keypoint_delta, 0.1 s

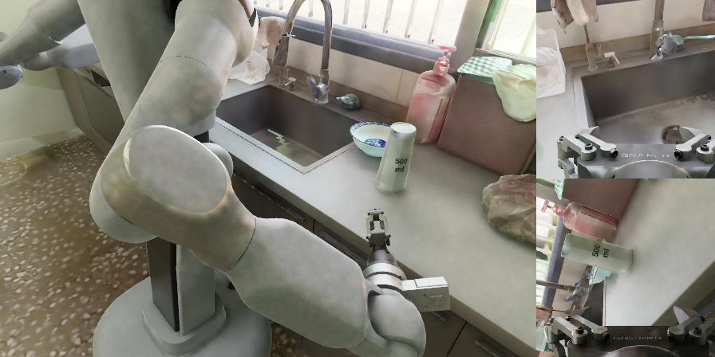R 230 526 539, 25 29 92, 21 91 -35, 102. L -210 458 1232, 75 56 35, 41 2 -91, 102. Camera 596, 0 59 81, 100 0 0

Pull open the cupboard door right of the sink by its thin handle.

R492513493508497499497500501
